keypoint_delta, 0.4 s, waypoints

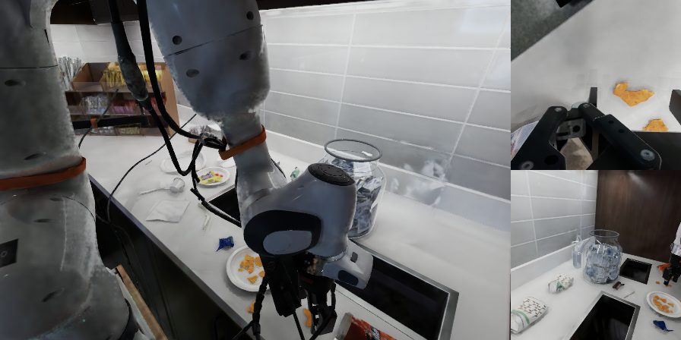R 110 525 323, 0 100 0, -22 0 98, 72. Camera 550, 0 48 88, 100 1 0

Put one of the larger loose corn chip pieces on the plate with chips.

R504511505502500496499500504
